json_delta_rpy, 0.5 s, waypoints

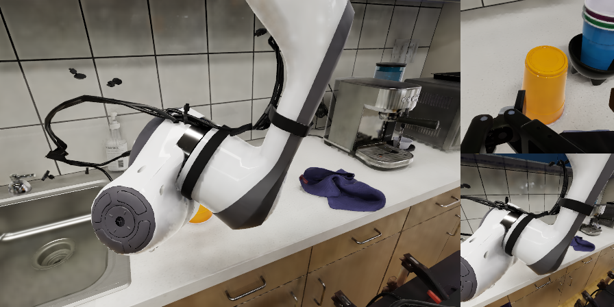R 517 245 129, 76 -43 -48, -46 -89 6, 87. Camera 46 371 451, 82 -38 -43, -42 -91 -1

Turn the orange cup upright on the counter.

{"arm": {"position": {"x": 16.4, "y": 6.1, "z": -27.1}, "rotation": {"roll": -5.0, "pitch": -15.1, "yaw": 1.2}}}
